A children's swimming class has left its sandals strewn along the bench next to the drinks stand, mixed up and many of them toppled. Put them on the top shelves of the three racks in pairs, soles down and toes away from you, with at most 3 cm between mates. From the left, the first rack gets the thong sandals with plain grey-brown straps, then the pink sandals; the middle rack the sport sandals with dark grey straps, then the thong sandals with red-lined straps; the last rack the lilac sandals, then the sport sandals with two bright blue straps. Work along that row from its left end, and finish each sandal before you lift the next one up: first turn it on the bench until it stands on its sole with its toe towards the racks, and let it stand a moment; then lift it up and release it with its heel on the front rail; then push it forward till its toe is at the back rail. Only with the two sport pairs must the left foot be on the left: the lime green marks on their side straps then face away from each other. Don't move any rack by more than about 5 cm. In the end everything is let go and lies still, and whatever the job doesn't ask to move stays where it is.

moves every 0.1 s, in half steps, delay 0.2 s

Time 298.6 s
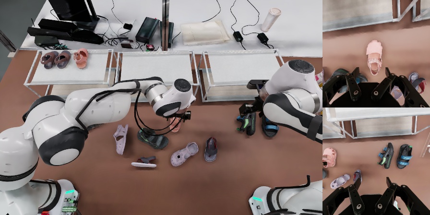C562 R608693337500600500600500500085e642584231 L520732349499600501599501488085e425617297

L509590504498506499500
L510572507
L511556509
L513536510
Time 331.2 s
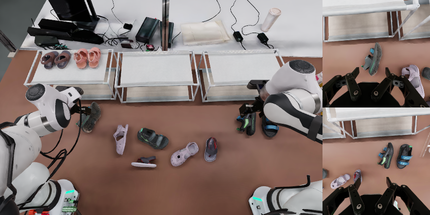C562 R608692337500600500600500500085e642584231 L391715355501597524600501493085e404589240

L505488509
L506490507
L505494504
L504496502
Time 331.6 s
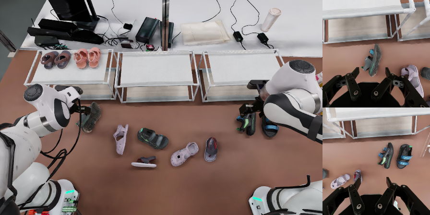C562 R608692337500600500600500500085e642584231 L391713356502597526600500491085e405589240

L504500502
hold
hold
hold
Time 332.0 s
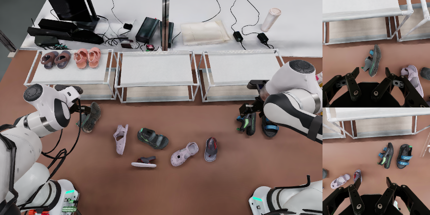C562 R608692337500600500600500500085e642584231 L392712356502596526600500491085e405590239

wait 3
L499492506496498500500
L498482510494498499500
L493452525484498502500
L484426537476500505500
L476390553466498507500
L473366565461496509500
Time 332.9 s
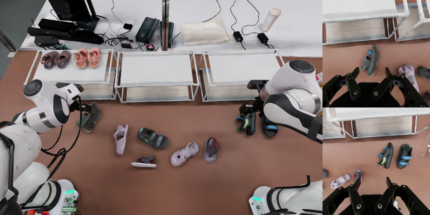C562 R608692337500600500600500500085e642584231 L393708358504598519599498489085e406590241

L475368566461496509500e485484598
L480380564462496507500e463476608
L488420552470496504500
L496450542478496501500
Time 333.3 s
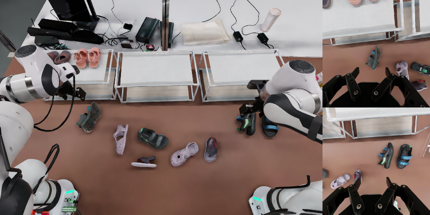C562 R608692337500600500600500500085e642584231 L390688365500600501599500489085e407589249

L501478527485496500500
L502496514489496500500
L502504505493496501500
L501506503494496504500
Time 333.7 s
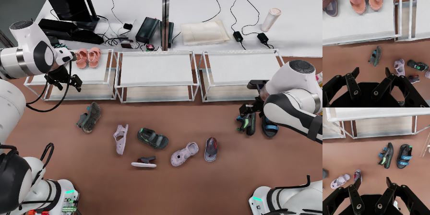C562 R608692337500600500600500500085e642584231 L389681370501600494599499489085e404588257

L499506502496496505500
L499506502496496505500
L498504504
L498502504
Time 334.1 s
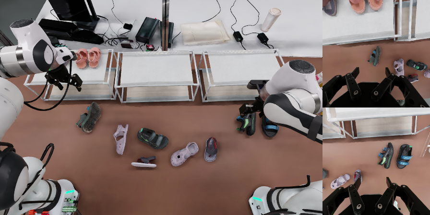C562 R608692337500600500600500500085e642584231 L389681370500600493599500490085e403587259

L498502504
hold
hold
hold
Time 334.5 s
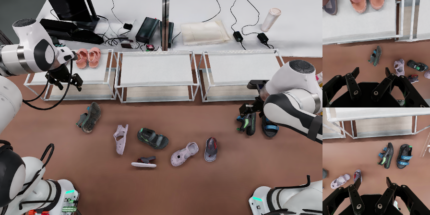C562 R608692337500600500600500500085e642584231 L389682371500600492600500491085e401586260

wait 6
L496502498e504502500
L495510498498500504500e505502504
L490524493496500505500e503502512
L484542491491498505500e503502523
L480560487489498504500e499502532
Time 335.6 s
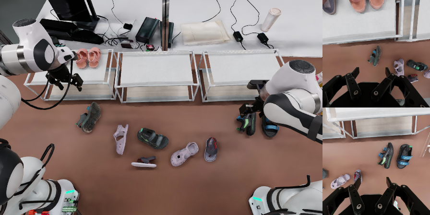C562 R608692337500600500600500500085e642584231 L389682370499600491600500491085e401586261

L475576482486498502500e492502542
L475590478484498502500e483500547
L476600476483498499500e474498554
L479606473484500497500e461496557
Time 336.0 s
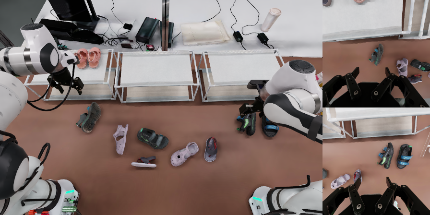C562 R608692337500600500600500500085e642584231 L386690368495599483600503492085e402587266

L483606470485500495500e452494558
L489604466484500493500e442492555
L496600461485500489500e435490552
L503592460488502488500e428488544
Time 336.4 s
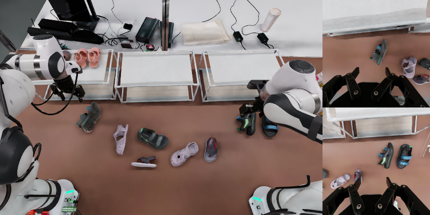C562 R608692337500600500600500500085e642584231 L382704364493596474599504491085e400588273

L510582458491502485500e421486535
L517570457494504484500e417484524
L522558460497504483500e415482514
L526544461499504482500e413482503
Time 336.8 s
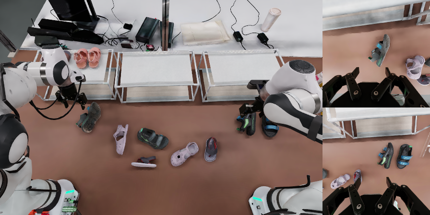C562 R608692337500600500600500500085e642584231 L382716360495594467599501489085e393588280

L527532464504504482500e416480493
L525520468507504484500e419480481
L524510471511506485500e425478471
L523502473512506488500e434480462
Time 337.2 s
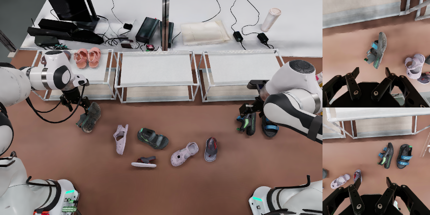C562 R608692337500600500600500500085e642584231 L386721358500594467599495485085e385586282

L518496475513506490500e443480457
L513494475516506494500e451482452
L508494477517506497500e461484450
L504494476516506498500e471484448
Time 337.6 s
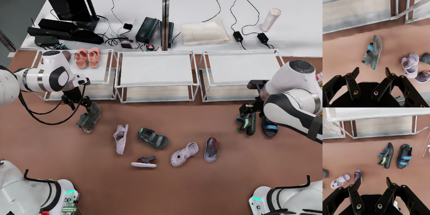C562 R608692337500600500600500500085e642584231 L389718360503597474598492481085e377584279

L502494475515506500500e479486449
L497496477514506502500e487488450
L491500476514506504500e494490454
L487504475511504505500e499492458
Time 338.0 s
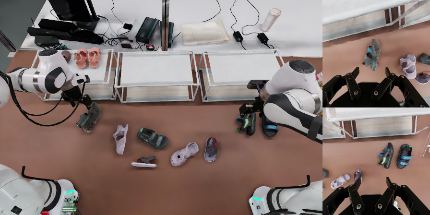C562 R608692337500600500600500500085e642584231 L391713363502599484597495477085e374582273

L486510472509504504500e504494462
L487514470506502505500e505496469
L487520470505502504500e505496474
L490524469e504498482
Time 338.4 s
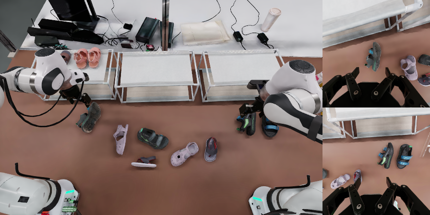C562 R608692337500600500600500500085e642584231 L390709364499600490597499474085e373581269

L492528468e501498487
L493532466
L493532466
L494532464
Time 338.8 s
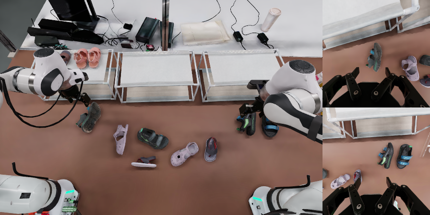C562 R608692337500600500600500500085e642584231 L390708365498600492597500474085e374581267

L494532464
L494528469
L495520476
L499508487
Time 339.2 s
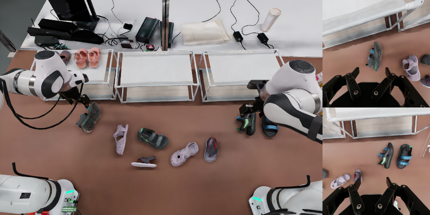C562 R608692337500600500600500500085e642584231 L389711362498600492597500474085e374581267

L500500496
L502496501
L503496503
hold
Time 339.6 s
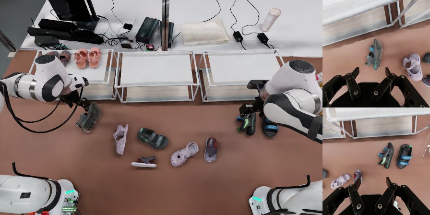C562 R608692337500600500600500500085e642584231 L389712360497600491597500474085e374581266

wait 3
L498502504503500493500
L495504506508500486500
L485506513520500470500
L475508517533502456500
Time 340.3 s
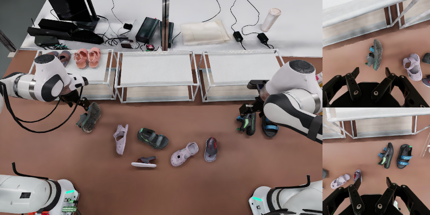C562 R608692337500600500600500500085e642584231 L389712361499600493597499474085e373581265

L462508516542504446500
L453506512544504445500
L465502504537504457500
L481500503528506471500
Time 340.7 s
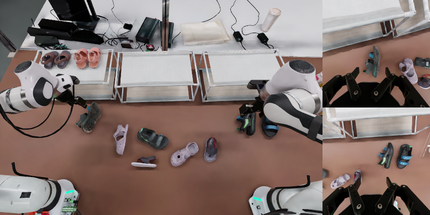C562 R608692337500600500600500500085e642584231 L385714365525596510593479472085e371581263

L505504504516504483500
L516510507510504491500
L527532514506502496500
L529554518
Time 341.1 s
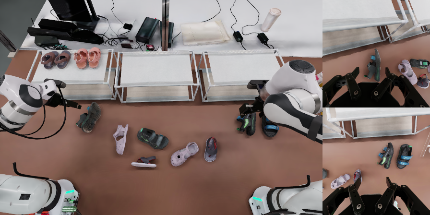C562 R608692337500600500600500500085e642584231 L382714365537591520590471468085e369581262

L532582521
L532602525
L534614531
L535614540
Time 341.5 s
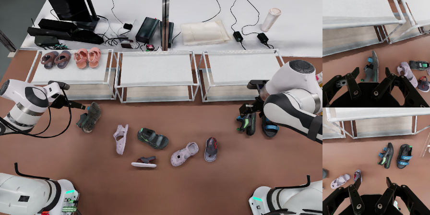C562 R608692337500600500600500500085e642584231 L387721366539589523589469467085e370582268

L533606543
L531596544
L524578539
L518562534
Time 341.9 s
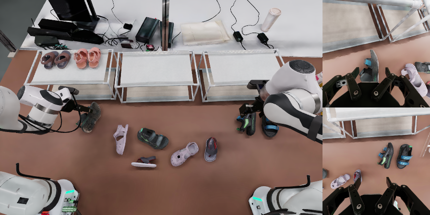C562 R608692337500600500600500500085e642584231 L392734368539590522589469467085e375585282

L511544529
L507532523
L504522520
L503516517
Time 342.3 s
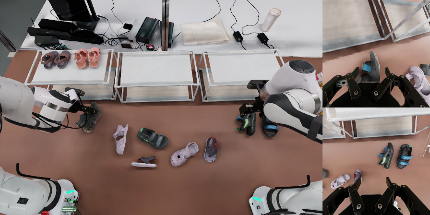C562 R608692337500600500600500500085e642584231 L394740370539590521589469467085e378588290

L502514514
L502514514
L501516512501502503460
L500514509499502502460
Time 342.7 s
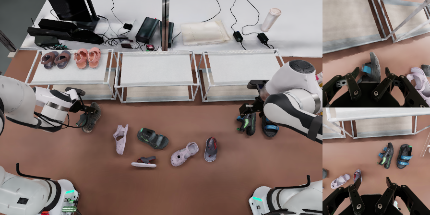C562 R608692337500600500600500500085e642584231 L394741371538590522589470467085e378589291

L498510505499500502460
L497504503500500500460
L497498501500500500460
L499498497500500500460
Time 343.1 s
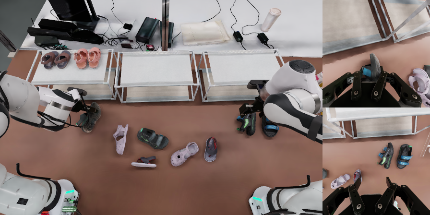C562 R608692337500600500600500500085e642584231 L395743373537590521590471467048e379590293

L499498497500500500460
L499498497501500498460
hold
hold
